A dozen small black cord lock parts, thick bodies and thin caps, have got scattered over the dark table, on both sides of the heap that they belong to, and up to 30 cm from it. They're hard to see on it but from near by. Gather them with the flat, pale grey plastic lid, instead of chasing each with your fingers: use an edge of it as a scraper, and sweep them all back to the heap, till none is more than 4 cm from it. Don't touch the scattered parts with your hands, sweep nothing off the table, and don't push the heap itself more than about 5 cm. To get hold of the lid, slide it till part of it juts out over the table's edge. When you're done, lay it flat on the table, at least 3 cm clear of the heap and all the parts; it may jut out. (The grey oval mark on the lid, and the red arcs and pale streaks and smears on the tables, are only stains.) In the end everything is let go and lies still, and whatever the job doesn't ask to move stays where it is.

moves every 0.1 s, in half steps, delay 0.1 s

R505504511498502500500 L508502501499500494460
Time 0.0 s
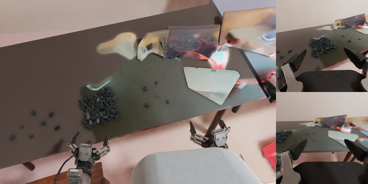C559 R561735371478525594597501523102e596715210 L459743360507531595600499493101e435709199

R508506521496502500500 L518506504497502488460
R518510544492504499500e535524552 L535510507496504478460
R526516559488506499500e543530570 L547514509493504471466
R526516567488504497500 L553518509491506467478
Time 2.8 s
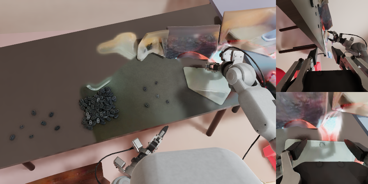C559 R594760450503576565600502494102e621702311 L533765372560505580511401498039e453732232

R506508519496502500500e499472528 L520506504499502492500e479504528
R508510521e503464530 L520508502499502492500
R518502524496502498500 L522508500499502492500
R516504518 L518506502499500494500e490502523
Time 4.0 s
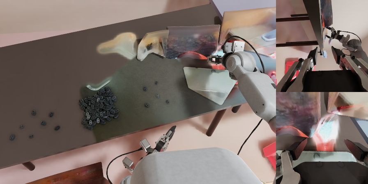C559 R597763458504579561600502491102e619691322 L541767373562500579499400500039e449734242

R504498502
R506496503
hold
hold
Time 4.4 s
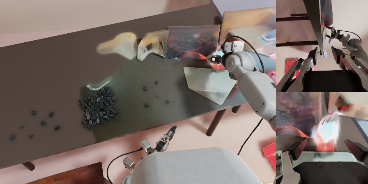C559 R597763458505579562600501491102e620690323 L541767373561500579499400500039e449734242

hold
hold
hold
R500508498
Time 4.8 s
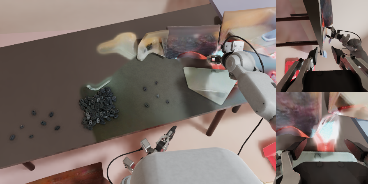C559 R597763458504579562600501491102e620690323 L541767373561500579499400500039e449734242

R498516496
R495534491498498500500
R491548489e495496506
R491546491e495492508
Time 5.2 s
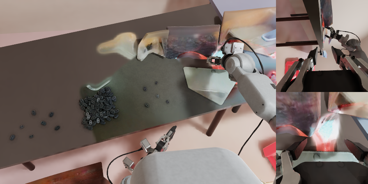C559 R597766458504579562600501491102e620690323 L541767373561500579499400500039e449734242

R497532494
R499514488
R492510477500502500500
R498508456498514500500
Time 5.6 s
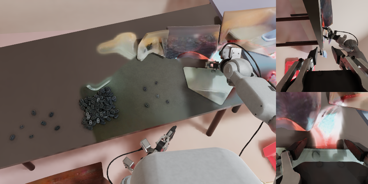C559 R597772455505579561600501491102e620690322 L541767373561500579499400500039e449734242

R502506442500526502500e525510472
R492504435500528502500e523512470
R489508429498526500500
R483510428498524502500
